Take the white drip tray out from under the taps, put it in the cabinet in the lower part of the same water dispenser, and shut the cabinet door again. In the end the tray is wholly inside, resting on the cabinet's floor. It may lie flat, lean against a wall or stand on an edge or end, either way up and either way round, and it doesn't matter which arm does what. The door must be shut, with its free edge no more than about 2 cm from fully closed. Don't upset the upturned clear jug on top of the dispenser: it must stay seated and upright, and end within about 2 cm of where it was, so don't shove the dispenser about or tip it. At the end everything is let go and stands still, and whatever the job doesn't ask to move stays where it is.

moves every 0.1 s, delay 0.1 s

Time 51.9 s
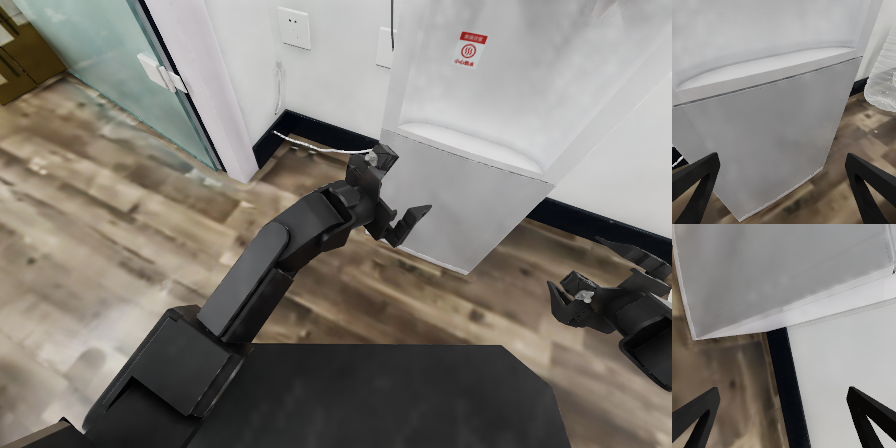C559 R598617302497547588544421544099e624571190 L529600328580526554556500417099e436605249

hold
hold
hold
hold
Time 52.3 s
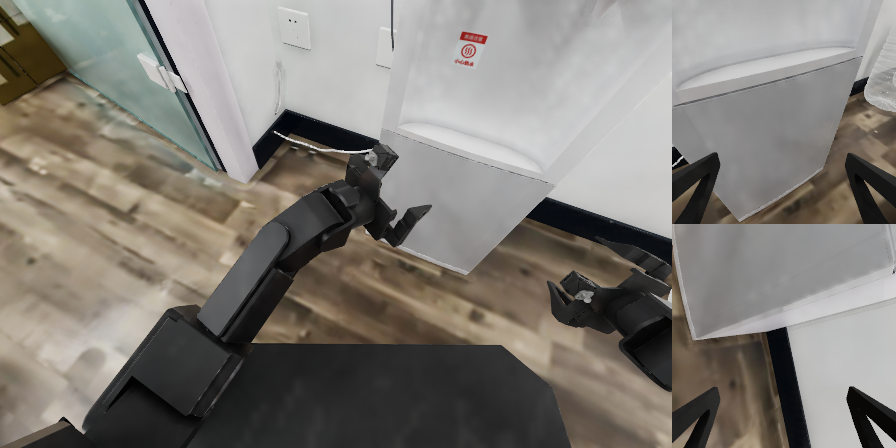C559 R598617302497547588544421544099e624571190 L528600328580526554556500417099e436605249

hold
hold
hold
hold
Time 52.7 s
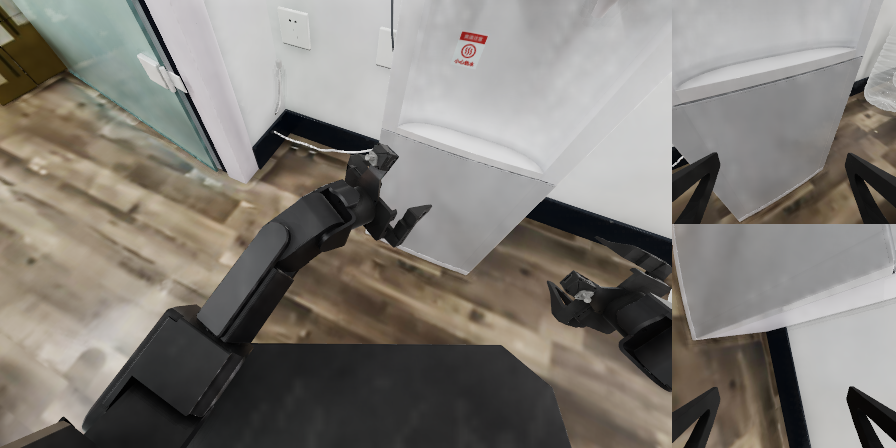C559 R598617302497547588544421544099e624571190 L528600328580526554556500417099e436605249

hold
hold
hold
hold
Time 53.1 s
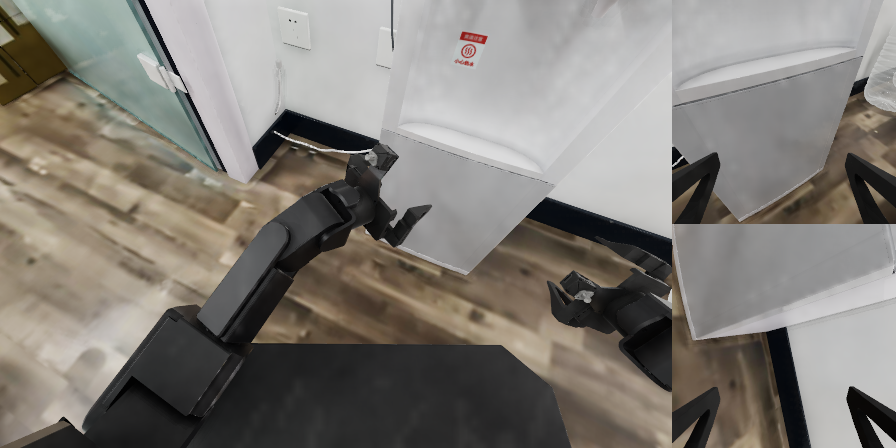C559 R598617302497547588544421544099e624571190 L528600328580526554556500417099e436605249

done
